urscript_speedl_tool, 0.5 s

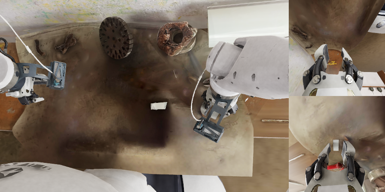R 25 838 148, -16 95 -25, -86 -1 50, 35. L -454 697 201, 1 100 0, 0 0 -100, 39. Camera 850, -21 95 23, 98 22 0

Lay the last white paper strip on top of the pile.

speedl(in_tool([-0.003, 0.000, 0.002, 0.01, 0.02, 0.00]), a=5) # right
rq_move(206) # right
speedl(in_tool([0.000, 0.000, 0.000, 0.00, 0.00, 0.00]), a=5) # left
rq_move(174) # left
